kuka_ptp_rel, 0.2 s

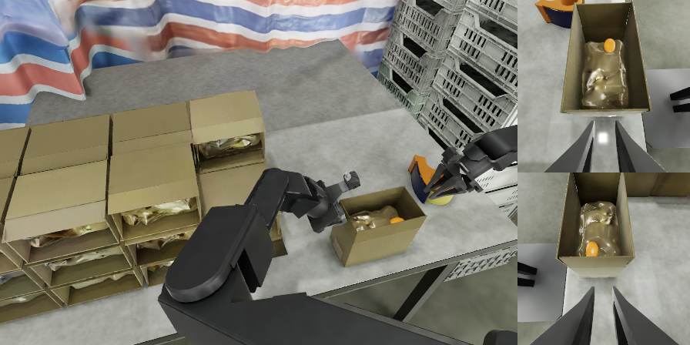R joints -43 34 46 -70 -46 67 41, 453 -131 166, 3 70 -71, 100 -3 1, 20. L joints 58 -39 -76 73 47 -55 -22, 449 112 161, -1 -69 -72, -100 3 -1, 22. Camera 53 410 800, 66 -18 -73, -27 -96 -1

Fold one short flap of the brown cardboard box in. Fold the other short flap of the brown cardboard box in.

R: PTP_REL {A1 0.03, A2 -0.09, A3 -0.01, A4 0.08, A5 0.15, A6 0.00, A7 -0.06}
R: GRIP(19.3)
L: PTP_REL {A1 -0.36, A2 0.14, A3 0.22, A4 -0.68, A5 -0.19, A6 -0.49, A7 0.80}
L: GRIP(23.6)
